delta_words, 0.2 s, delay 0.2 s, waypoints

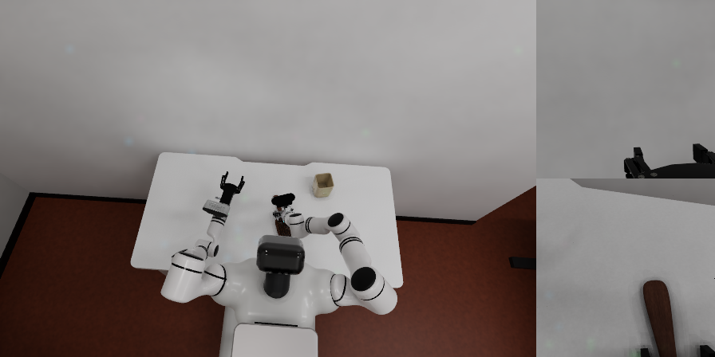R 84 1420 564, -11 87 49, 97 0 23, 55. L -133 1241 653, 26 0 96, 96 8 -26, 62. Camera 1437, 1 89 46, 100 -1 0

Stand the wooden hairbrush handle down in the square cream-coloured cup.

R down 2 near 1 cw 1 close 42
